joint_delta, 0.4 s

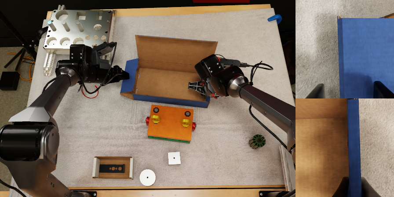R joints 29 103 -62 38 12 36, 367 -123 37, 33 -5 -94, -14 -99 0, 8. L joints 0 106 -64 33 38 -8, 413 178 59, 26 -62 -74, -11 -78 62, 46. Camera 11 33 853, 37 6 -93, 0 -100 -7

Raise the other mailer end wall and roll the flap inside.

R500500500500500500492 L443490516462465444501
